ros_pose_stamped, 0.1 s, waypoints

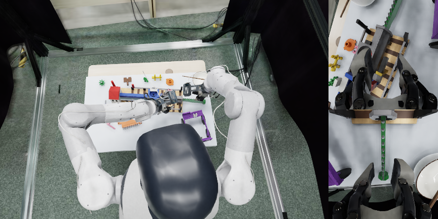R 485 -202 82, 1 31 -95, 99 -10 -2, 31. L 449 -51 108, 39 -67 -63, -92 -29 -27, 43. Camera 9 16 1235, 33 -2 -94, -5 -100 0
right_pose: {position: {x: 0.4854, y: -0.2022, z: 0.0819}, orientation: {x: -0.734, y: -0.660, z: -0.108, w: 0.113}}
right_gripper: {position: 0.0308}
left_pose: {position: {x: 0.4488, y: -0.0508, z: 0.1081}, orientation: {x: 0.692, y: -0.580, z: 0.405, w: 0.146}}
left_gripper: {position: 0.0433}

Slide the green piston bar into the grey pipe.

right_pose: {position: {x: 0.4807, y: -0.2263, z: 0.0845}, orientation: {x: -0.737, y: -0.658, z: -0.112, w: 0.109}}
right_gripper: {position: 0.0320}
left_pose: {position: {x: 0.4489, y: -0.0507, z: 0.1079}, orientation: {x: 0.692, y: -0.579, z: 0.405, w: 0.147}}
left_gripper: {position: 0.0444}
